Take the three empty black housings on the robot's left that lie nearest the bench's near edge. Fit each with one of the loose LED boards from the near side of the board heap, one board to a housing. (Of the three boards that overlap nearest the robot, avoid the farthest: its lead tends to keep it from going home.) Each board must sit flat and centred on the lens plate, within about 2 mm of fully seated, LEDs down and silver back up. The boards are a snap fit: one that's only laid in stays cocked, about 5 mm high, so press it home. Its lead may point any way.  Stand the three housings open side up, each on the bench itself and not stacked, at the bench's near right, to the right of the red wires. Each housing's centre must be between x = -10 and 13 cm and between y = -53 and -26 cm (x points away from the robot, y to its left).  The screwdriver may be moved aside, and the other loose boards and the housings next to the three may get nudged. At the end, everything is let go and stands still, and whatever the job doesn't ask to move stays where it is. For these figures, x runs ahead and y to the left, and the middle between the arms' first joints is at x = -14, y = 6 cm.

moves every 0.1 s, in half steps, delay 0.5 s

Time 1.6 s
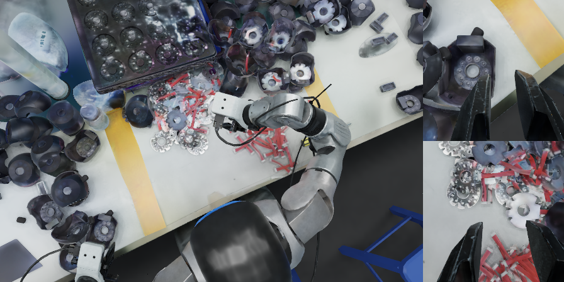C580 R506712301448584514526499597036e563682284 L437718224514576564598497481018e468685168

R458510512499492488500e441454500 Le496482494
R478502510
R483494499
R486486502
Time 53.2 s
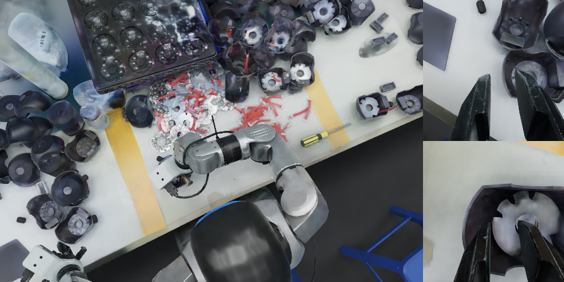C580 R477734265479592467438513577022e527689282 L405716222443571541557498582019e459679170

R487488525520500509500
R482504521522500510500
R484516517518500508500
R489522506509500504500
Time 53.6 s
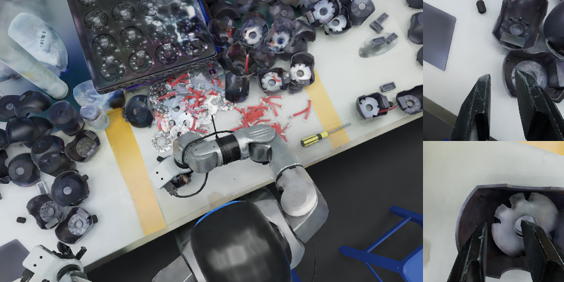C580 R477734265479592467437513576027e527689282 L405716222443571541557498582019e459679170

R493526501
R501522503503500499500
R510526502502502495500
R516522503501504492500
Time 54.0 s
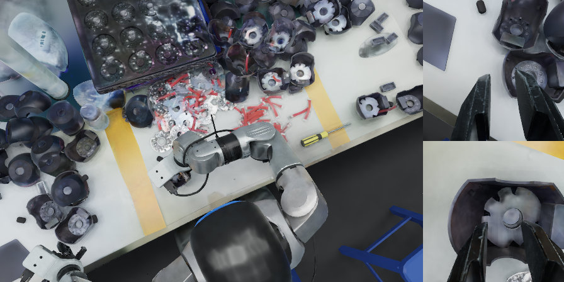C580 R475733268476594475437505577027e527688283 L405716222443571541557498582019e459679170

R521524503500504491500
R519522502501504492500
R517520501501504492500
R511514500501504494500
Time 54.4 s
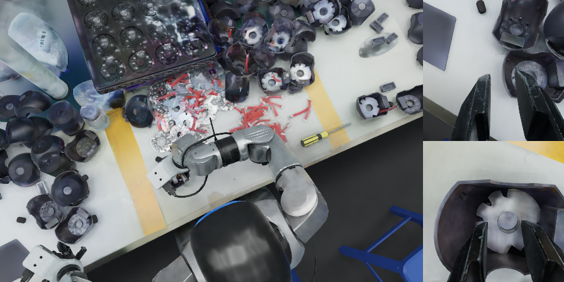C580 R474736268475594476436502577027e526690282 L405716222443571541557498582019e459679170

R506508501501502498500
R503498503503500499500
R501488503502500501500
R509468508
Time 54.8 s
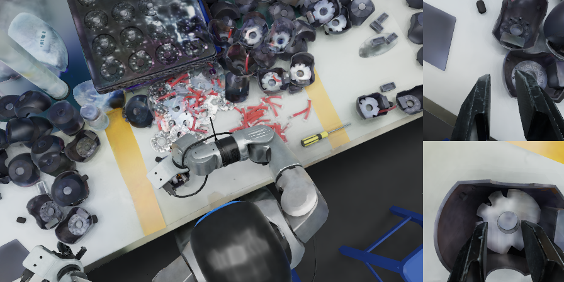C580 R474736268474594476436502577027e526690282 L405716222443571541557498582019e459679170

R513448515
R516440503495498511491
R523446488488496517491
R529462465476494529494
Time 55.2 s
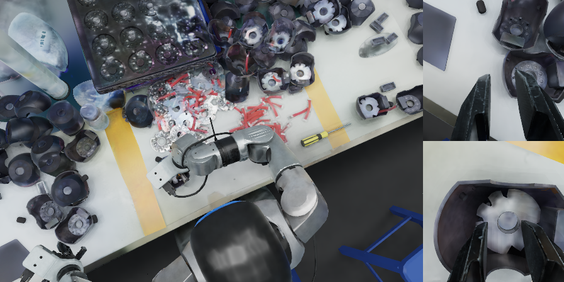C580 R474736268475594476436502577027e526690282 L405716222443571541557498582019e459679170

R531472448468490538500
R522478455473490536500
R507476468484492530500
R498482484494494519500
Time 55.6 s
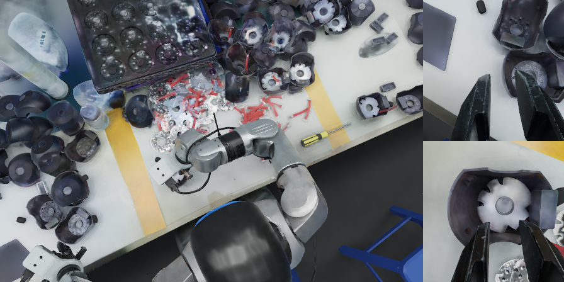C580 R477729270473593476436501577022e530687284 L405716222443571541557498582019e459679170

R499490493498498510500
R499494497
R499496497
hold
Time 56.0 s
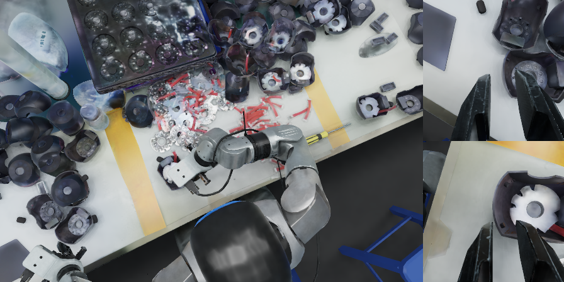C580 R483726263459582460434504575018e542693283 L405716222443571541557498582019e459679170

hold
hold
hold
hold
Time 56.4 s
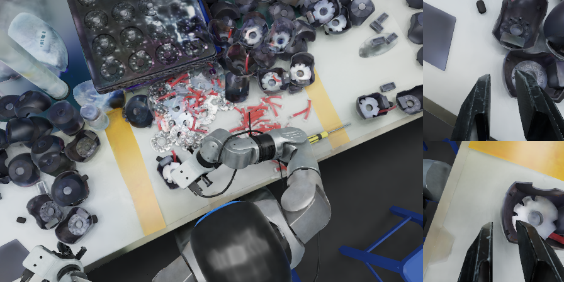C580 R483725262455579458433501574018e545694282 L405716222443571541557498582019e459679170

hold
L498512504
L494524508
R494508493498504499500 L485548513499496502500
R487514485498510499500 L482562516500494504500
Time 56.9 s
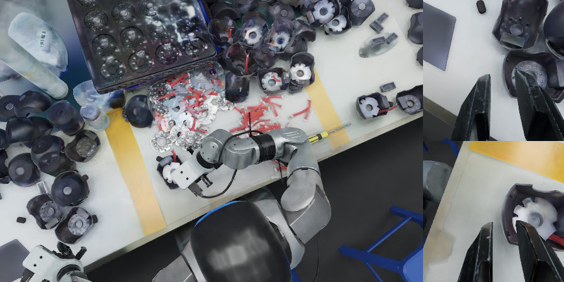C580 R483724262455579458433501574018e545694282 L405716222443571541557498582019e459679170

R481526479500510500500 L483564514
R480534480500506500500 L485558509
R483532488 L486542507
R484526491 L489534504
R490516493504500500482 L495520502498500499481
